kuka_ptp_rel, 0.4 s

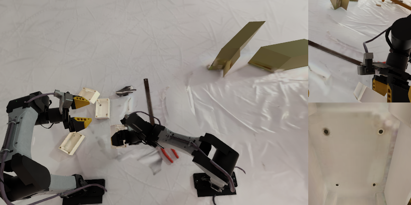R joints 56 108 63 1 -31 57, 195 131 86, -8 80 -59, 16 -57 -80, 67. L joints 17 94 77 -90 73 86, 293 232 247, 20 -94 -29, -89 -30 33, 93. Camera 42 -28 886, 39 -2 -92, -6 -100 0

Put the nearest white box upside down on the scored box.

R: PTP_REL {A1 -3.92, A2 2.82, A3 -3.72, A4 18.89, A5 -7.17, A6 -4.71}
R: GRIP(47.0)
L: PTP_REL {A1 0.00, A2 0.07, A3 0.10, A4 0.00, A5 -0.02, A6 -0.05}
L: GRIP(93.8)
